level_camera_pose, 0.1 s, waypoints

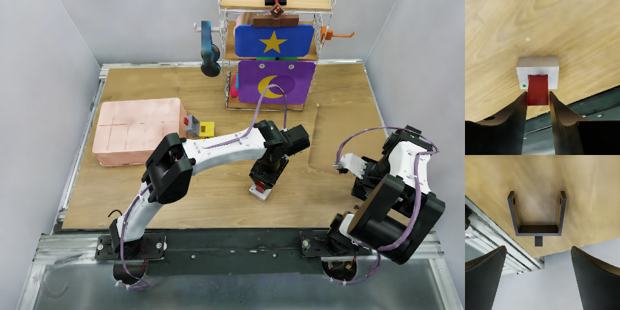R 416 787 300, 0 100 0, 44 0 90, 82. L 75 794 344, 7 99 13, 82 2 -57, 26. Camera 861, -2 87 49, 100 2 0
R604697325500600500544500590082 L519699336507599513582502443026

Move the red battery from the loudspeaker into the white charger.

L519701336505599509582501442000
